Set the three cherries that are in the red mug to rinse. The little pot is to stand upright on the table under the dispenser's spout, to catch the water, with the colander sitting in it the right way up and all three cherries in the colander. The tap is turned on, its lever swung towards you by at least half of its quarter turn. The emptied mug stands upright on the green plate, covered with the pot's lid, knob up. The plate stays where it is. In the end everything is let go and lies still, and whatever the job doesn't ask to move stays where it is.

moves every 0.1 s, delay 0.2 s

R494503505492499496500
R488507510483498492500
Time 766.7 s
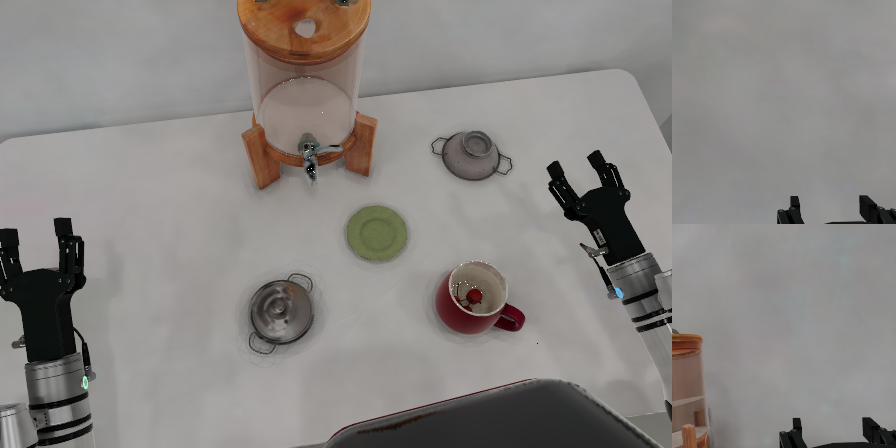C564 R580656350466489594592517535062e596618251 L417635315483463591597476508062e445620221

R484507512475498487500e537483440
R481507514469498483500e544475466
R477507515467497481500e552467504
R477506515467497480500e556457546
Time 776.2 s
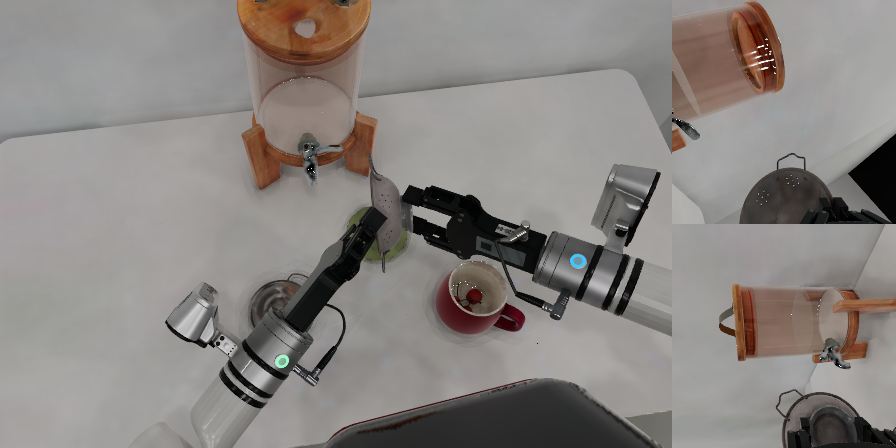C564 R521636321415523547517597482048e618607236 L512627316562473574516413454008e439618218

L499500501
hold
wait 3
R499500500500500500515
R499500500500500500515
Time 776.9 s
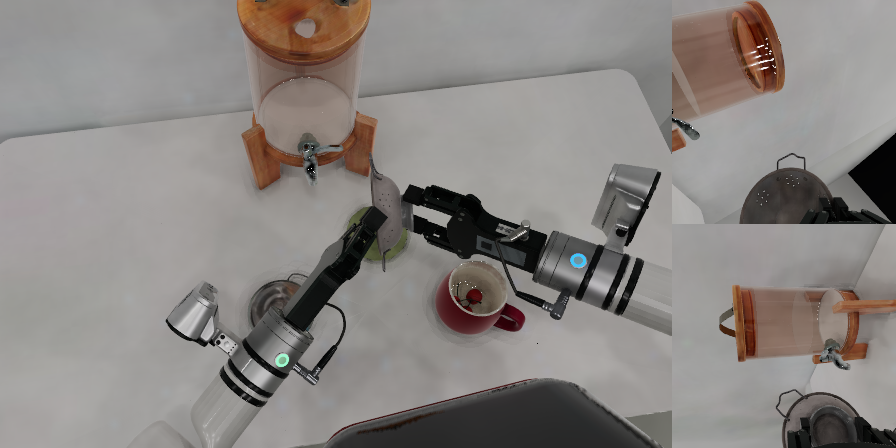C564 R521636321415523548517597482048e618607236 L512627316562473574516413454008e439618219

R500500500500500500512
L502500498
L502500498
L502500498
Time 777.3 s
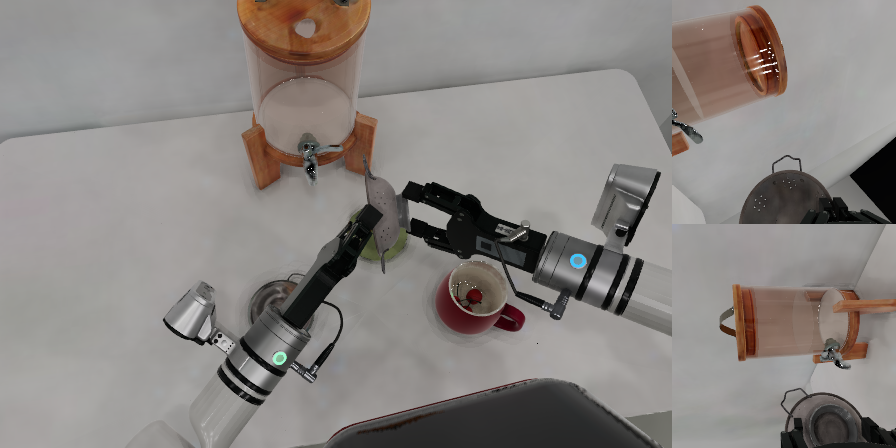C564 R521636321415523548517597483061e618607236 L511627317561473574517413454007e439618219

L502499498
R514498492501499498500
R528497484503498496500
R530505486508495490471
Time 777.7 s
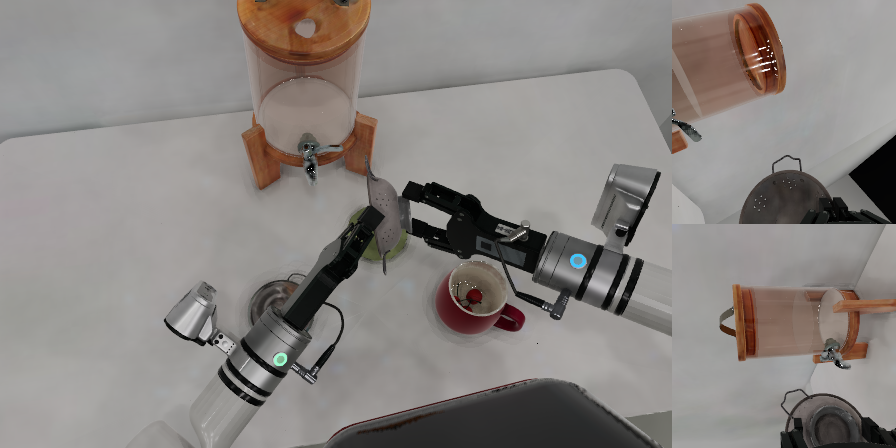C564 R522636321415523547517597483061e618606235 L511627317561473574516413454007e439618219

R525512489513492485471
R522517492517490480481 L502507497505503508494
R522520493518489477500 L504513495509507516494
R522520494519487476500 L504516494512509521494
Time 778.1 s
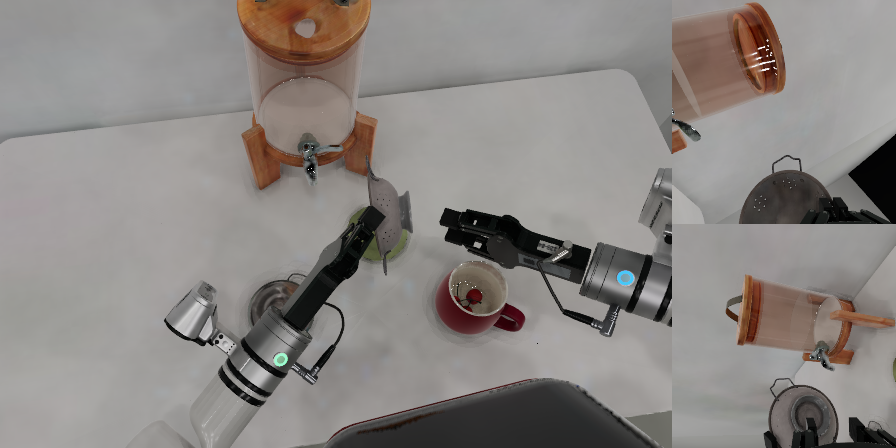C564 R532638316415530544534594502034e622602231 L512627316563473573518414453007e439617220

R522519494519487477500 L504516493515510524494
R522519494519488477500 L503517493515510524494
R522520493519488477500 L503516493514510524494
R522519493520487477500 L503517493514510524494
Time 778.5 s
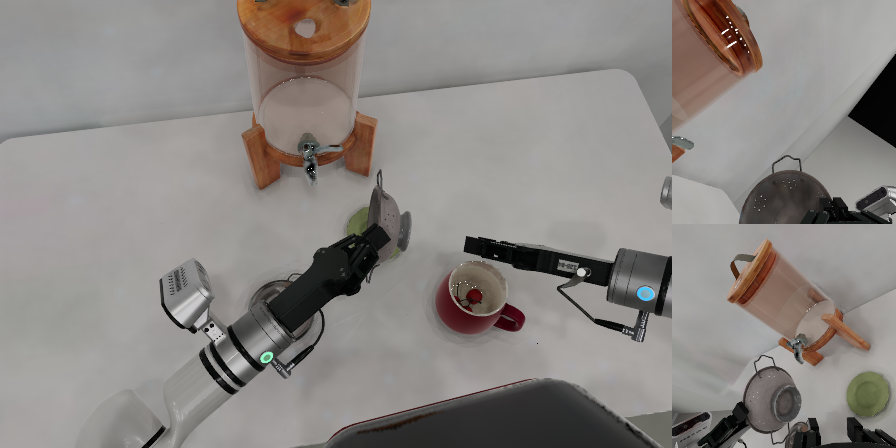C564 R541646314420545540559572536032e625599231 L514634313578484560535432436007e433613227

R522519494520488477500 L503517494515510523494
R522519494519488477500 L503517494514510524494
R522519494519488477500 L503517493514510524494
R521518494519489478500 L502516494515510524494
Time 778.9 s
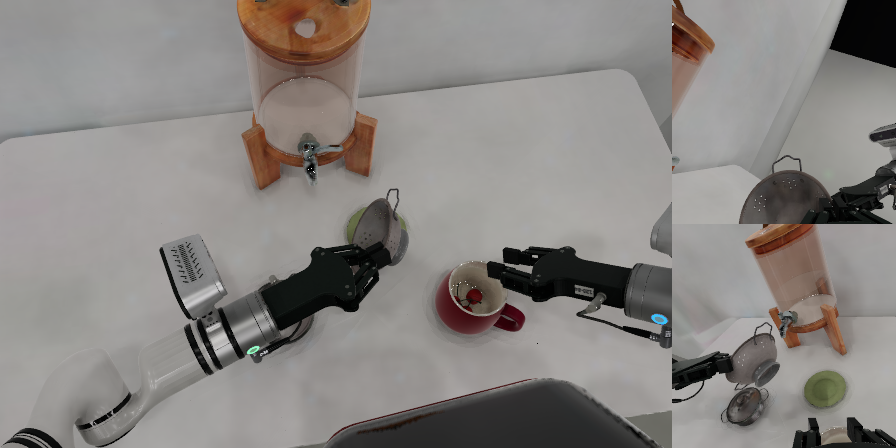C564 R550655312430558542567534566032e626596227 L515642310588503547544461419007e426606233

R520518494518490478500 L502517494514510524494
R515514496514492484500e498495487 L502516494515510523494
R511509497510494489500 L501517495515509523494
R507505499504498494500 L501516495514509523494
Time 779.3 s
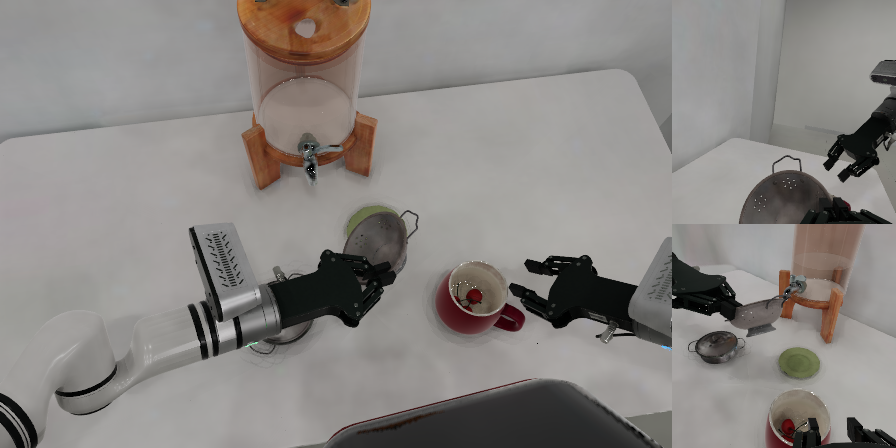C564 R559662310442565549559492581032e625594221 L517650307589527536540493408007e420598239

R502502499 L502515496515510523494
L501511498512508519494
L501507499509506514494
L501503501505503507494
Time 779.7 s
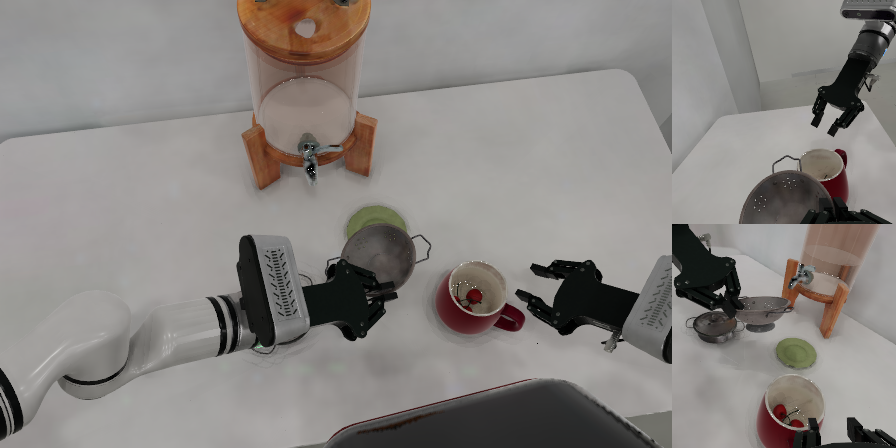C564 R561664309445566551555483582032e625594219 L518657304581549532524521405007e417588247

L501499502
hold
hold
hold
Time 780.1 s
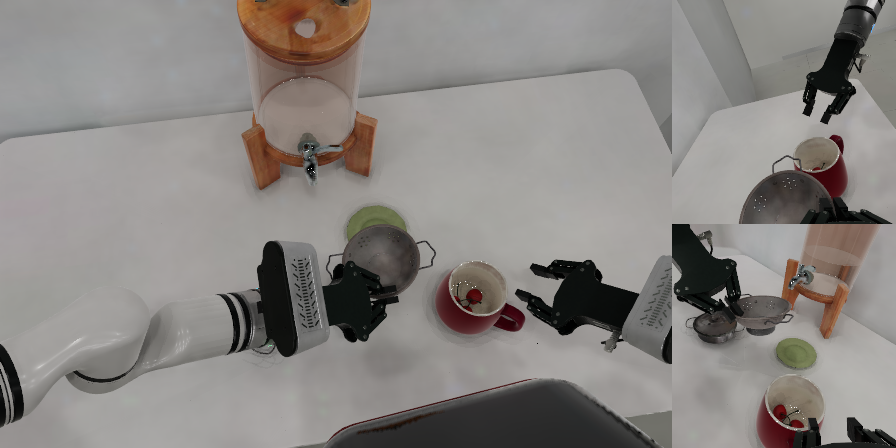C564 R561664309445566551555483582032e625594219 L518659304577555532518529406007e418583251

hold
R491508510
R482516521
R479517523
R481517520
R486517513
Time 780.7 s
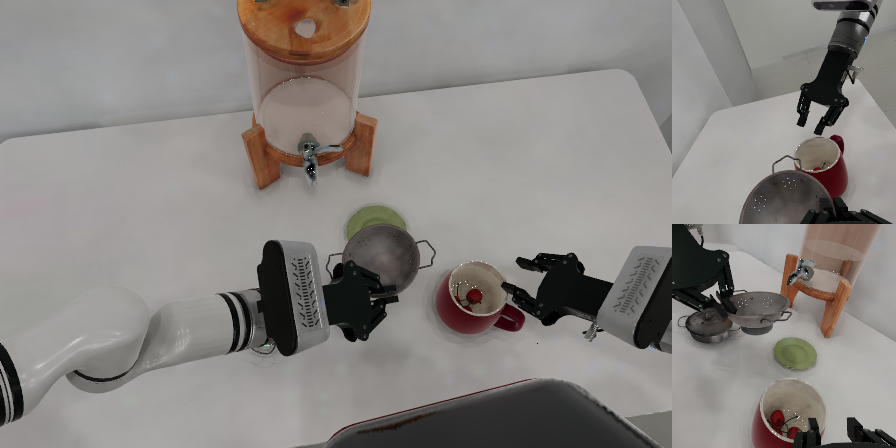C564 R557668314445567551555483582032e623599224 L518659304577555532518529406007e418583251

R490515509
R495509504501501501468
R498503502501501501468
R499501499500501501481
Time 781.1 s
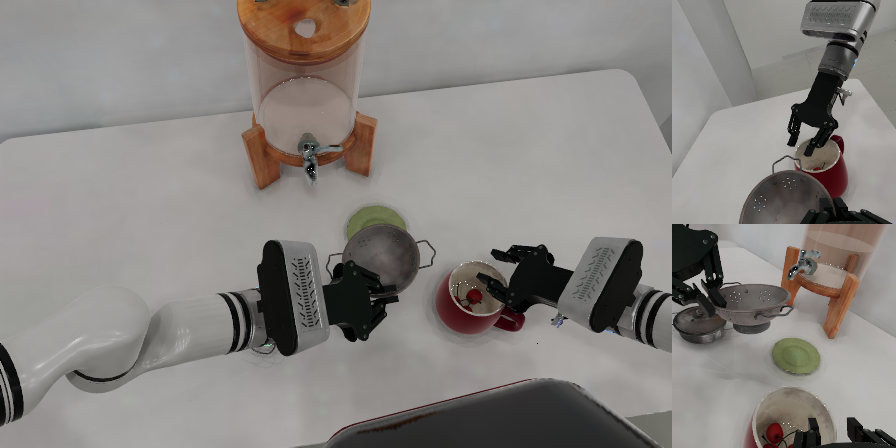C564 R552675319445566551555482582025e619605229 L518658304577555532518529406007e418583251

R500501500499500500493
R500501500499500500493
R500501499500500500493
hold
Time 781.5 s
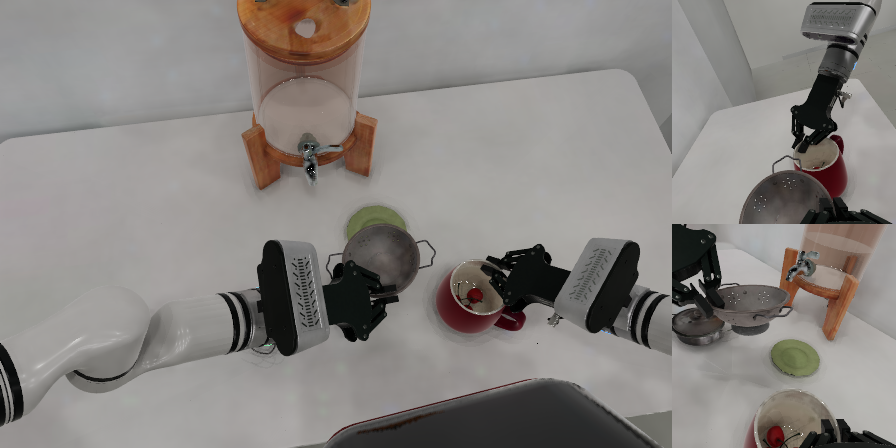C564 R551675319445565552555482581007e618605229 L518658304577555532518529406007e418583251

hold
hold
hold
R500484500500499499493 L499502500503503504494
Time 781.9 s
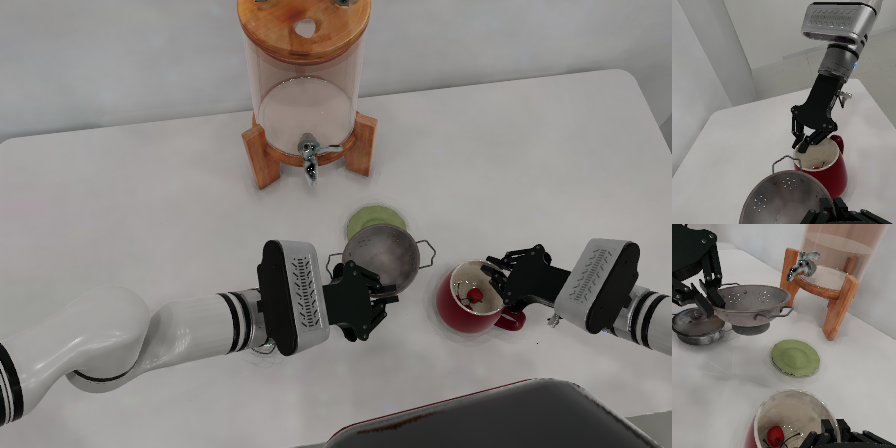C564 R551675319445565552555482581007e619605229 L518658304577555532518529406007e418583252

R500468500501498499493 L497504500506505508494
R497461506507491497493 L498502501504504505494
R495467507510487495493
R494473507511484494493
R493475508512482493493
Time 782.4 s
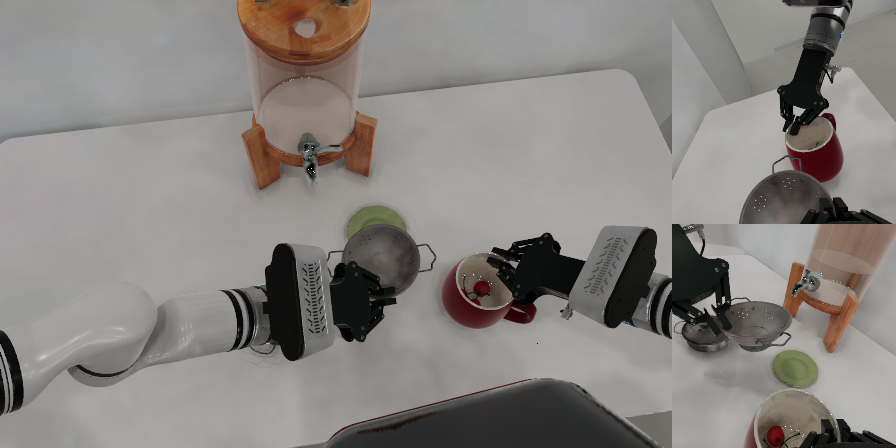C564 R551665319443565550548477585007e622601231 L517660304575559531512534407007e419580254

R494477510513481492493
R493478511514480492493
R493478511514480493493
R493477510514480493493e510484525
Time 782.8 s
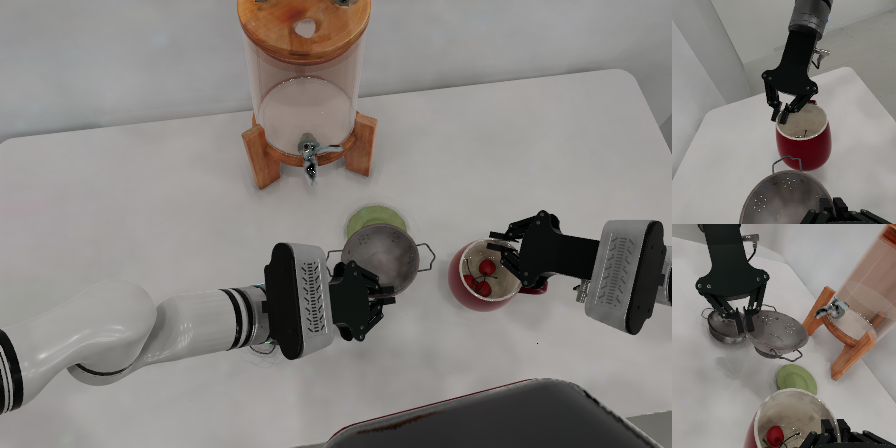C564 R549657321437564545521458588007e628595239 L517660304575559531512534407007e419580254

R492477510514480492493e508485525
R492478509514480492493
R491479509513480493493
R491480509513481493493
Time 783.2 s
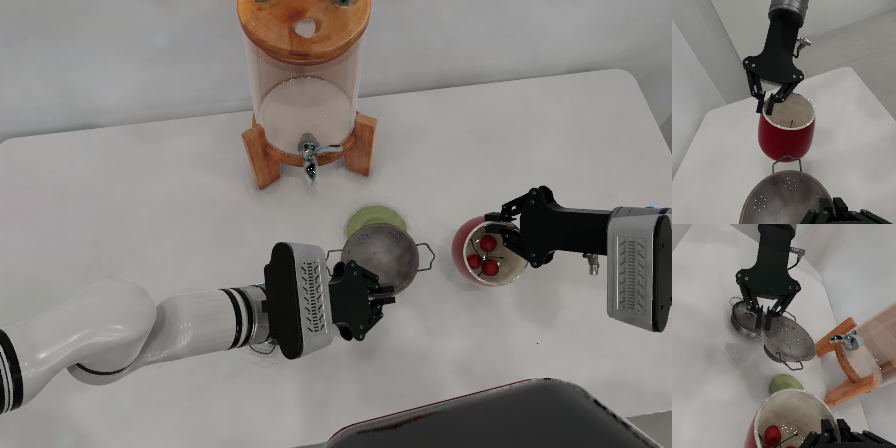C564 R546649324432563538489440579007e631590248 L517660304575559531512534407007e419580254

R490480509513482493493
R489481508512482493493
R487483507512483493493
R486483508512483494493
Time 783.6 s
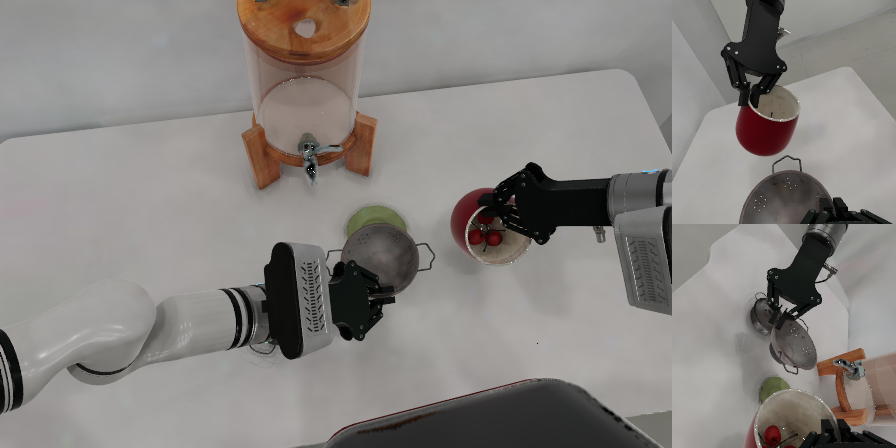C564 R543643326429564529462430560007e630587257 L517660304575559531512534407007e419580254

R484484507513482494493
R481484507513481493493
R469485505516476491493
R459486505519472489493
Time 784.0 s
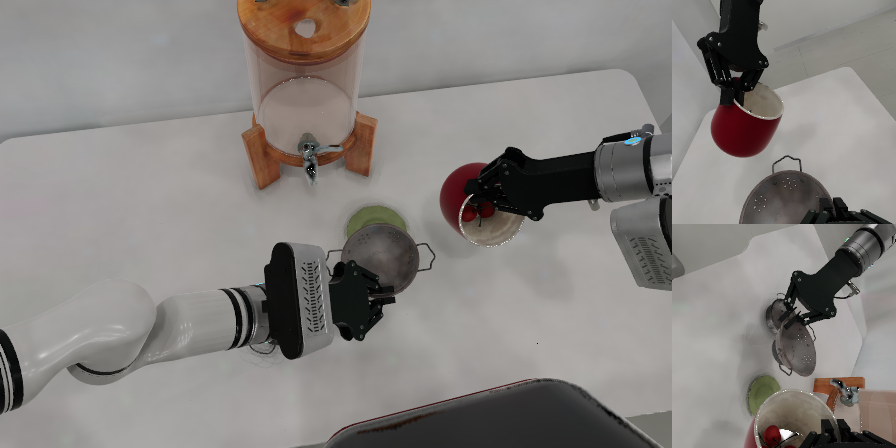C564 R538638328429567522442427536007e627584268 L517660304575559531512534407007e419580254

R449490503518473490493
R444496500516476492493
R442499497515477493493
R441499497515477493493
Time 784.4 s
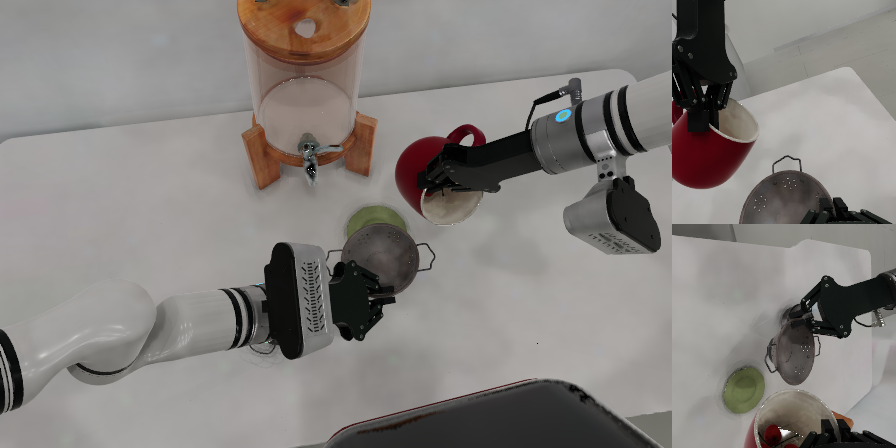C564 R522636329434574513425434494007e617581283 L517660304575559531512534407007e419580254

R455499495516483497493 Le499504496
R470500492517489502493 Le499504496
R489503489517495507493
R499502488518498511493
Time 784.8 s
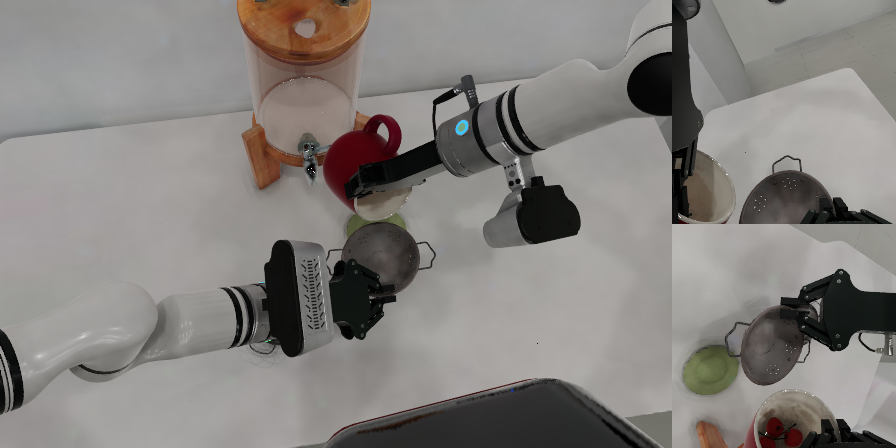C564 R504638327436576513427445460007e605582292 L517659304575558531512534407007e419581254

R504503487518500512493
R504502486518500512493
R503500486518500512493
R503500488518500512493
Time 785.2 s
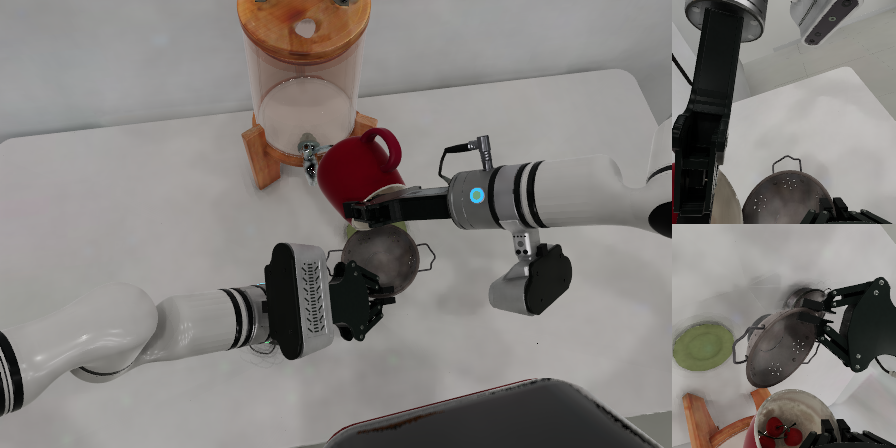C564 R504641322427561529435448444007e614592279 L517660304575559531511534407007e419581254

R503498490516500512493
R503497493514501511493
R503496496512501508493
R503495496510501507493
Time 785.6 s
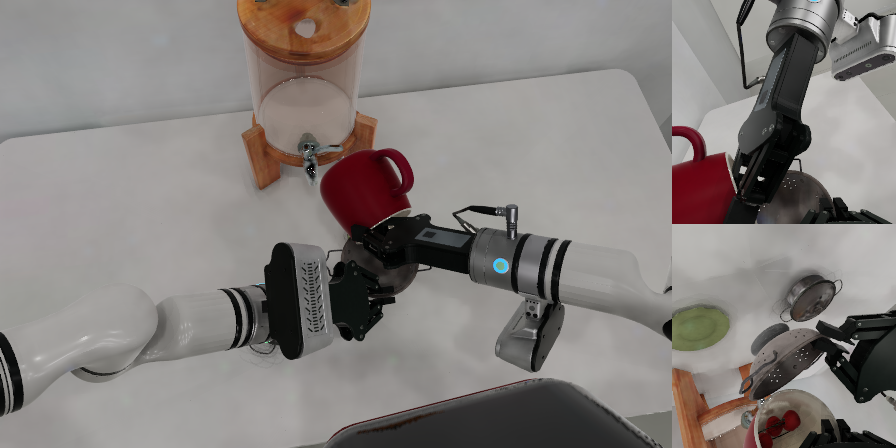C564 R506643317418541540443454432007e621600260 L517660304575559531511534407007e418581253

R502493497511501507493
R503495497511500507493
R502495496511500507493
R502494497512500507493e496506494
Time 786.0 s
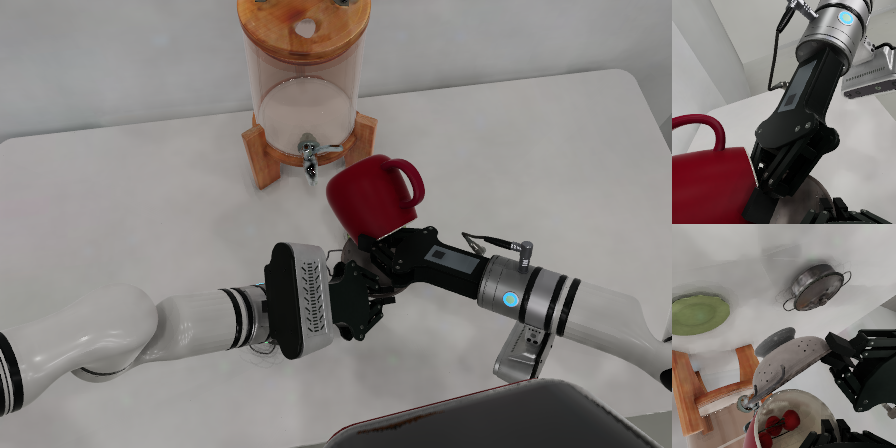C564 R508644315415528545447459426007e622600255 L517660304575559531512534407007e418581253

R501493497511500507493
R500495495511500507493
R500494496511500508493
R500495496511500507493
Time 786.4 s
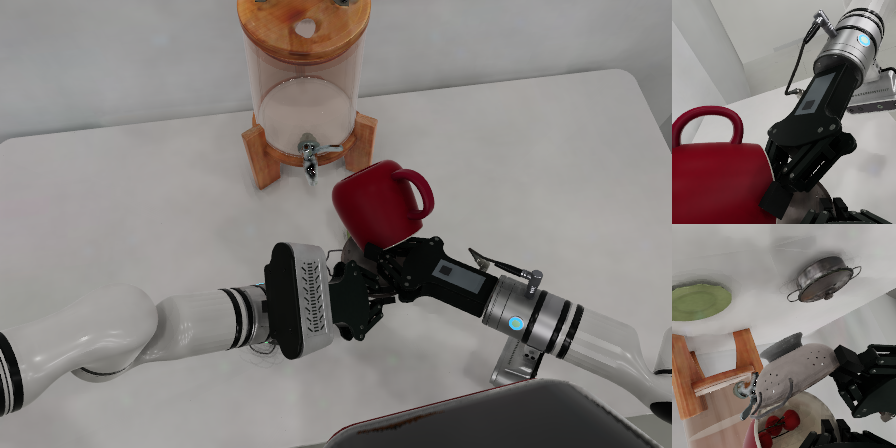C564 R509644313414514548450466421007e621602253 L517660304575559531512534407007e418581253

R500494496511500507493
R500495496510500507493
R499494497507500505493
R497493499503500503493
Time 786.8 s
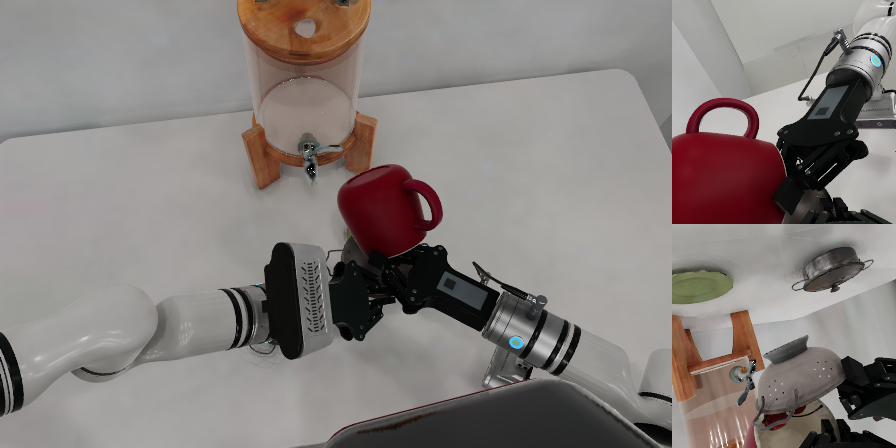C564 R511645312413500550452473416007e617607252 L517660304575559531512534407007e418581253

R498493500
R498493500
R498492500
R498492500
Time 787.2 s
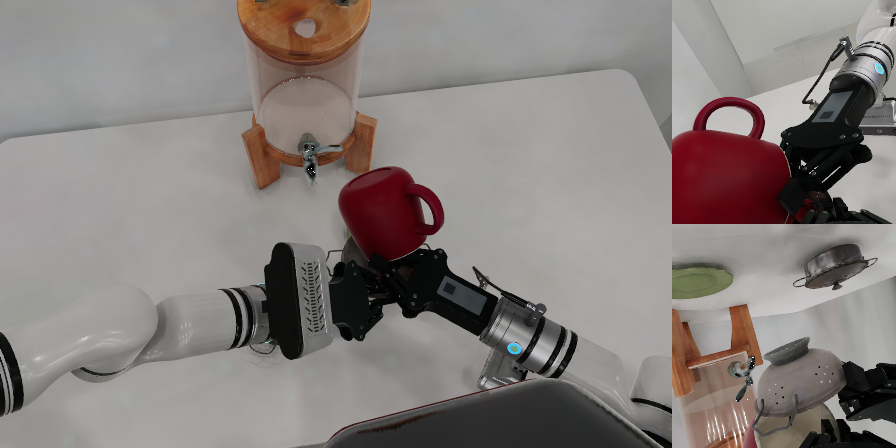C564 R511645311413497550453474416007e614609252 L517660304575559531512534407007e418581253

R499494500
R500497500
R500498500
R500499500
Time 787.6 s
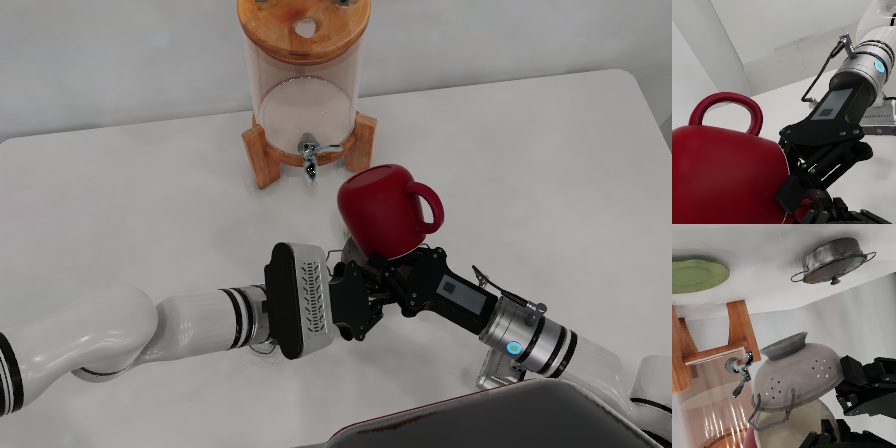C564 R510644311413495549453474415007e614609252 L517660304575559531512534407007e418581253

hold
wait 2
R497494505490499494493
R495488510481499488493
R495482511477499486493
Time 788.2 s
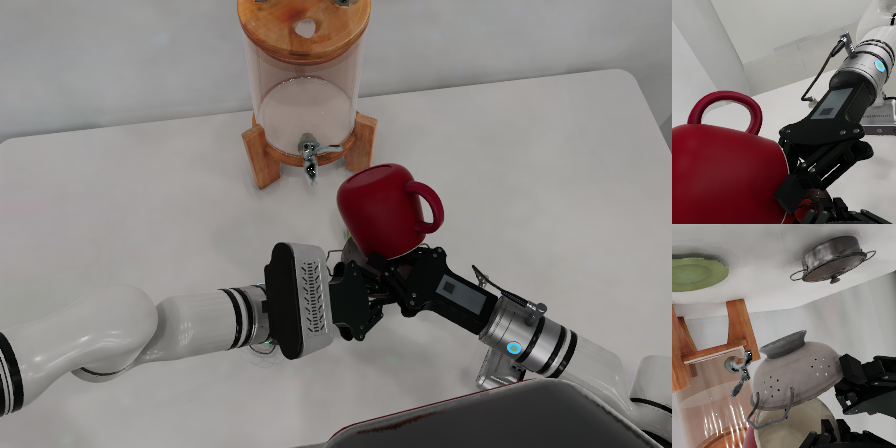C564 R510644311413498549453472416007e615608252 L517660304575559531512534407007e418581253

R494487510475499485493
R492488509475498485493
R489488509475498486493
R489491511475498485493
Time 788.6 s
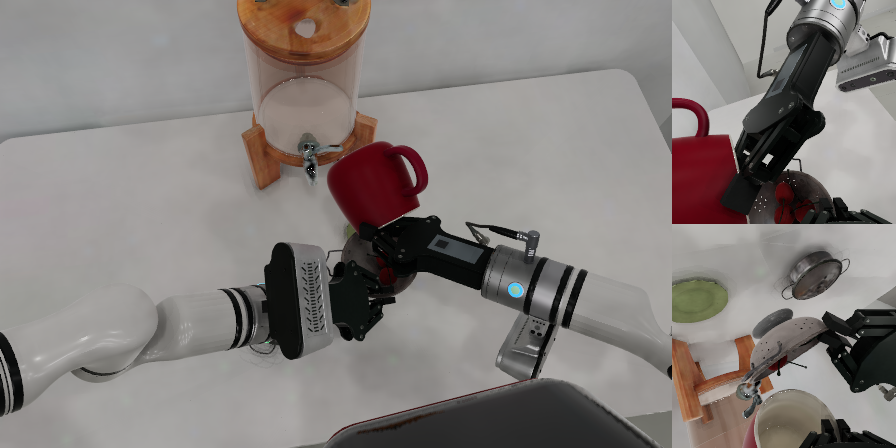C564 R508638318416532545445456429007e622598258 L517660304575559531512534407007e418581253

R489492512476498485493e478453582
R491494515475503489493e476452567 L485500496
R495495519474509493493 L470501493
R498498513478513500493 L458504492
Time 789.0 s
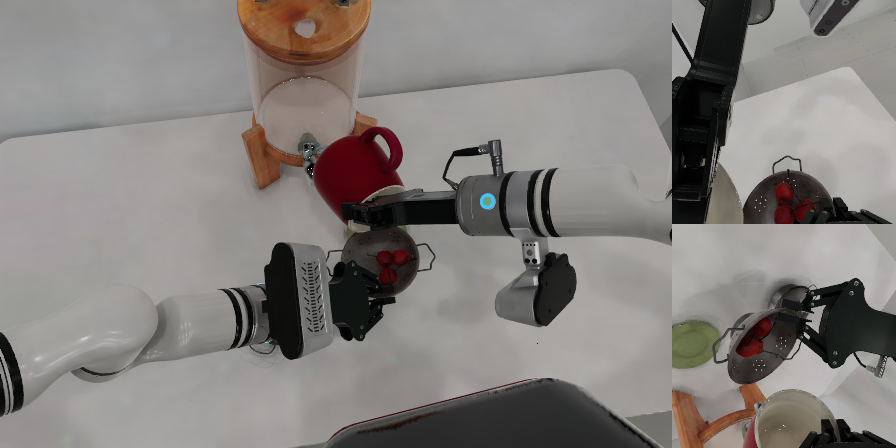C564 R503636321426562525435443450007e615590280 L517659304575558531511534407007e418581252

R500499508483516505493 L456503493499498501494
R502503502486516506493 L455504497498495502494
R503503502488514506493 L456505500498494503494
R502501502488515507493 L457505506498492504494
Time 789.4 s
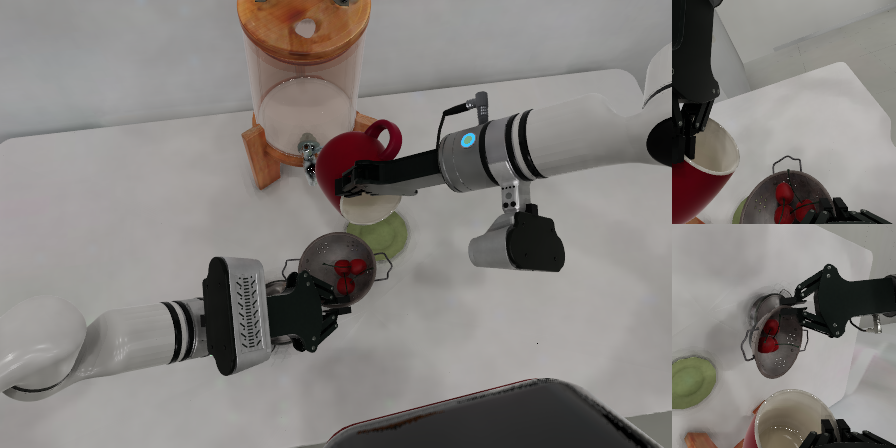C564 R502634326429568520429431483007e609584289 L502660300575559531512534407007e411581242

R502501503487518508493 L457506510498490504494e490492484
R502502502488518509493 L457506514498488505494e492491488
R502502502487519509493 L457509514497487506494
R503502501486521510493 L458508516498487506494
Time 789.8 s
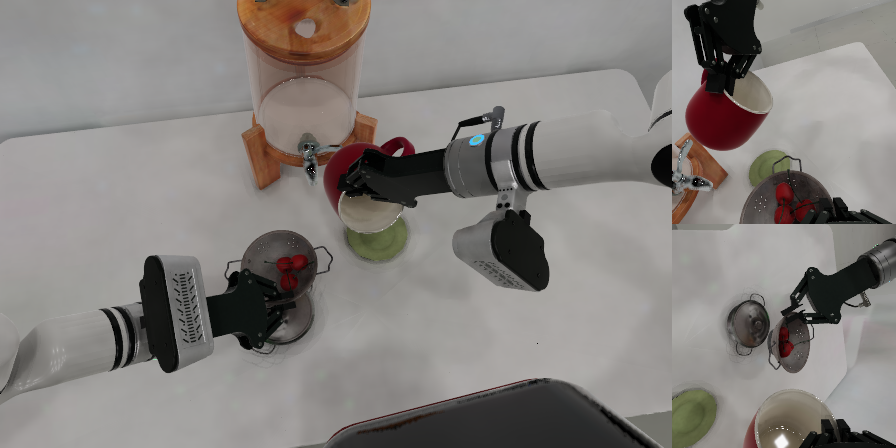C564 R503635327428564525437424513007e610589285 L485661303567563538522532408007e406577235

R503502501486521510493 L459507516498487506494
R503504500487520509493e496520484 L465506514498489506494
R502503501488519509493 L472504511498492505494
R502503499489517508493 L486501506499496502494
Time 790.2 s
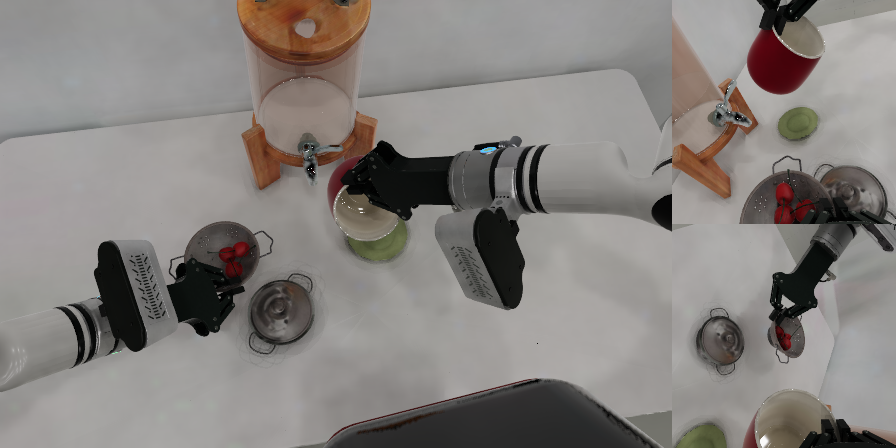C564 R504635329428560535458422547007e610597278 L468665309554570547537531412007e404573233

R503504500488517507493 L494500502
R502503500489515507493
R502503500491514507493
R506509504486521510493
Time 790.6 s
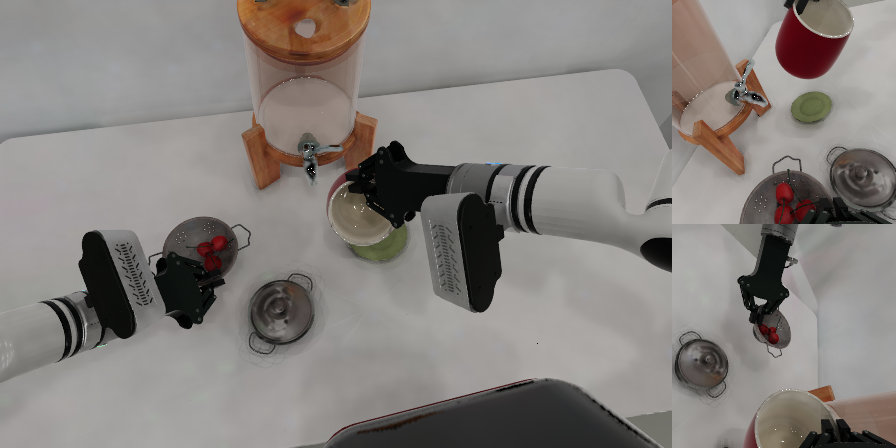C564 R505636330432559543482429568007e606605272 L463665311549572549541531414007e404570234

R509515508481529513493
R516529513482528513493
R520539517484524512493e490513475
R527547521483524511493e495507482
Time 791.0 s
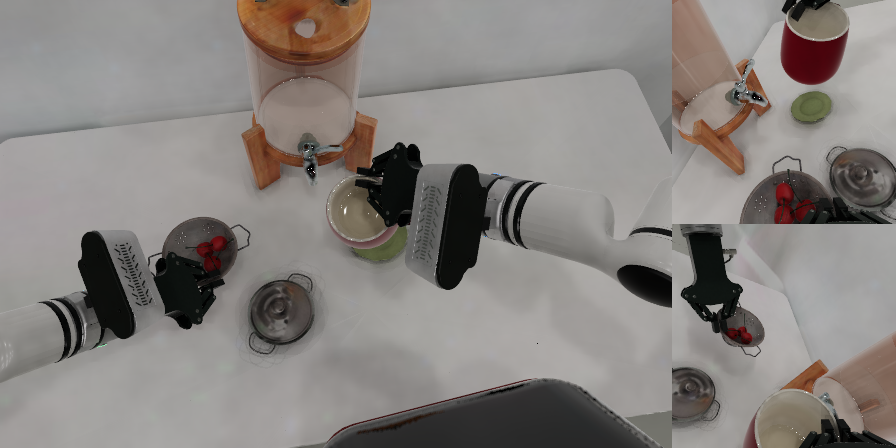C564 R508640333439559553517445582007e599614264 L463665311549572549541531414007e404570234

R525545521485522510493
R522541519486521510493
R519539516487519509493
R510531509492512506493e501499503
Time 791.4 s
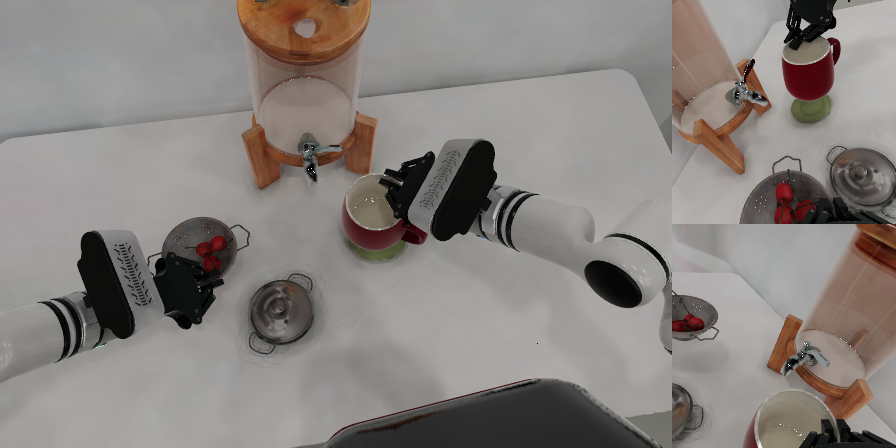C564 R518657343448563558552469580007e595618256 L463665311549572549541531414007e404570234

R504524503496506503493e509496506
R503519502
R504519502
R501512499
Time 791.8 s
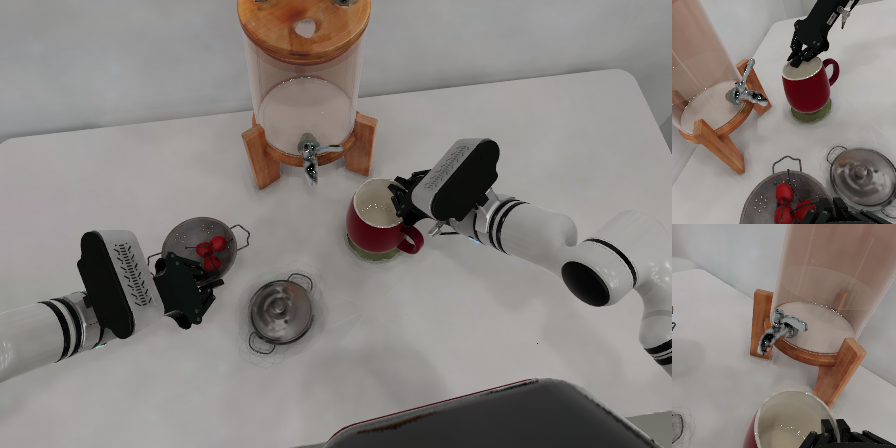C564 R521669347453565559566482573007e593619255 L463665311549572549541531414007e404570234

R500505498e503498503
R498501498e503498503
hold
hold
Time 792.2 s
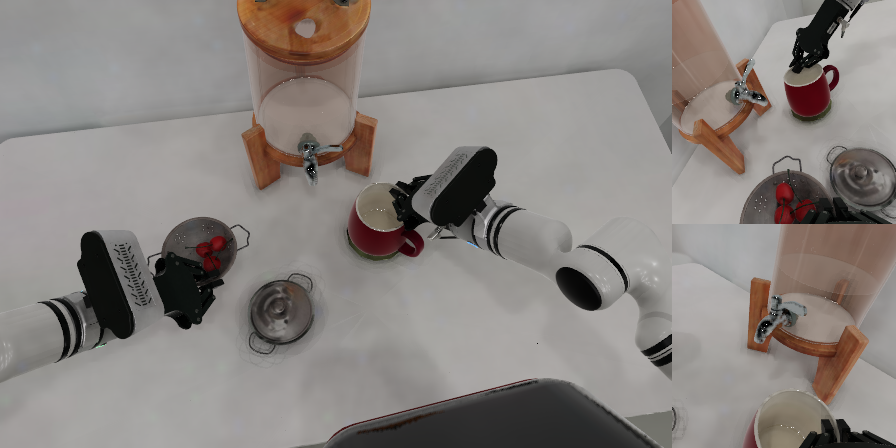C564 R522672347453565559566482573007e594618255 L463665311549572549541531414007e404570234

hold
hold
R500501500499500500517
R500501500499500500517
R501501499499500500513
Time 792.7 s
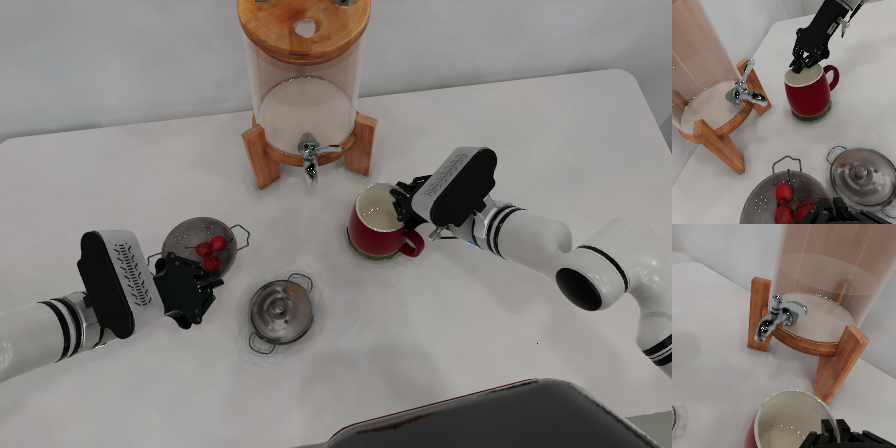C564 R522672347453565559566482573008e594618256 L463665311549572549541531414007e404570234

R502502499
R502502499
R501502499
hold
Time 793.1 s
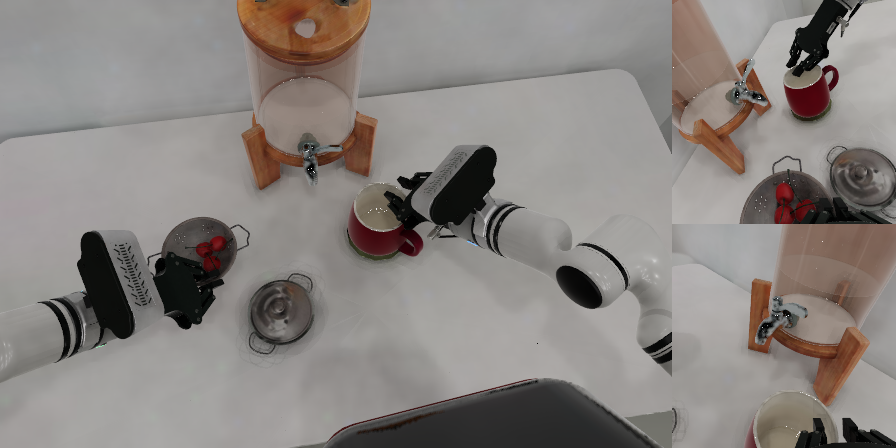C564 R521672347452565559566482573022e595618256 L463665311549572549541531414007e404570234

R500488499
R500474499
R484478484498498499513
R471492466494497497513e491501506
R457500451491496497508e484502508
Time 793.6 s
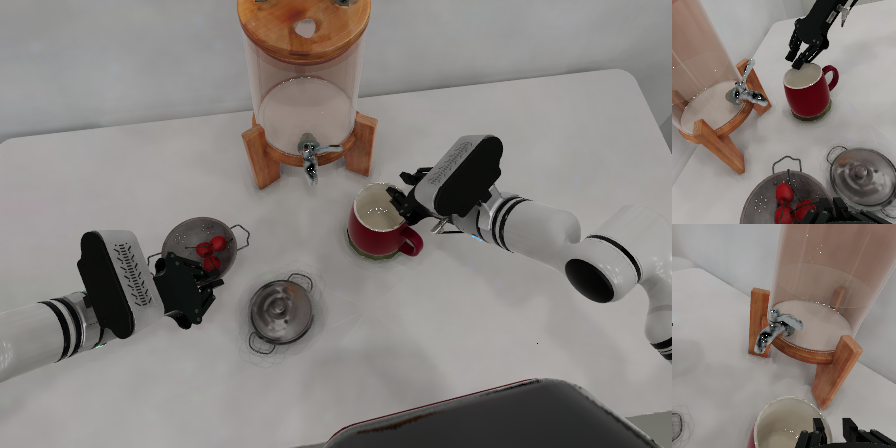C564 R521667345453567558566483573025e594618257 L463665311549572549541531414007e404570234

R456499451492495496500
R454501448490495497500
R452501448490495498500e471501514
R455500451491495498500e473497518
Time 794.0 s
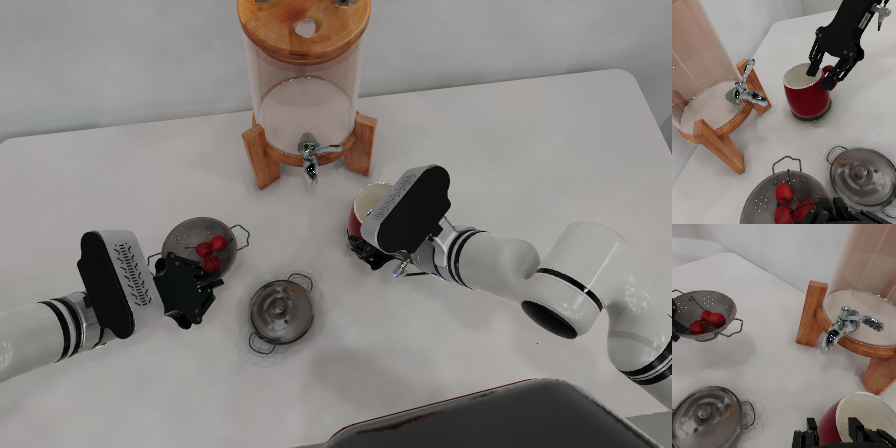C564 R507668326455576547563489577035e587619259 L463665311549572549541531414007e404570234

R460500456493495497500
R470500466494497498500
R475500473495497499500e484494514
R488500488e495494514
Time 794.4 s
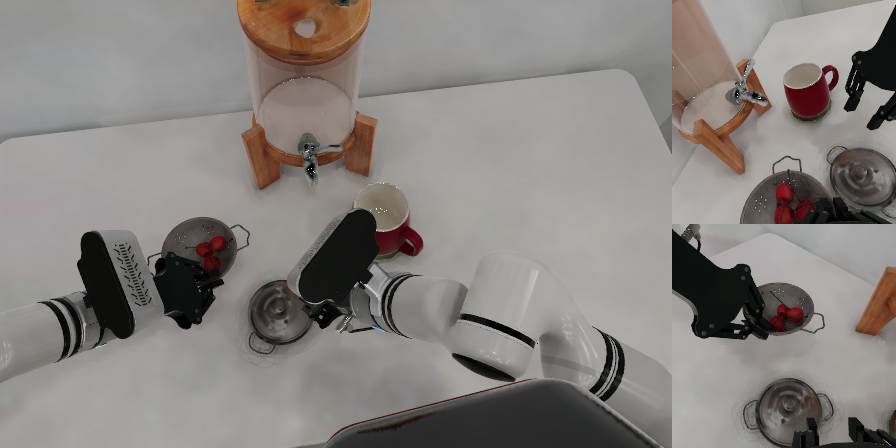C564 R492669307457583534559498581035e576619263 L463665311549572549541531414007e404570234

R496499498
hold
hold
hold
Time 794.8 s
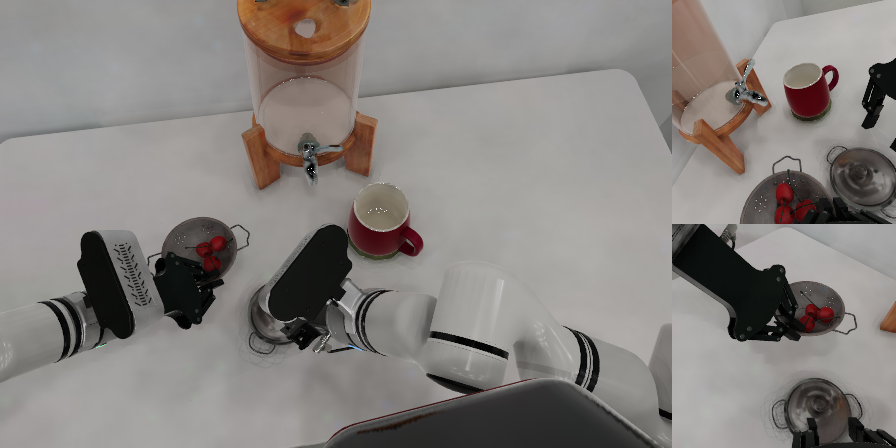C564 R488669302457585530557500582035e572618266 L463665311549572549541531414007e404570234

R494512505
R487525509
R484528509e496494512
R483526508e496492516
R490521509
